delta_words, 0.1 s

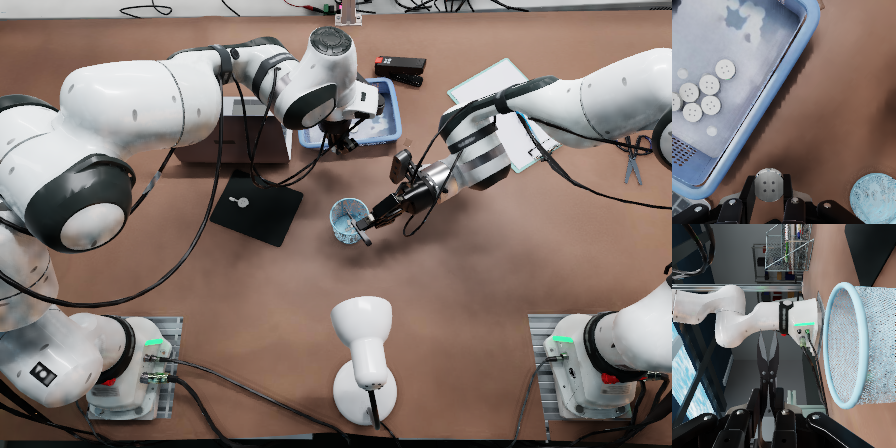R 42 872 294, -87 0 -50, 0 100 -1, 17. L -17 898 509, 1 100 1, 63 1 -78, 27. Camera 1028, -2 95 32, 100 2 0

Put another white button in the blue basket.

R right 0 close 1 L right 7 down 9 away 44 tipnear 1 close 27
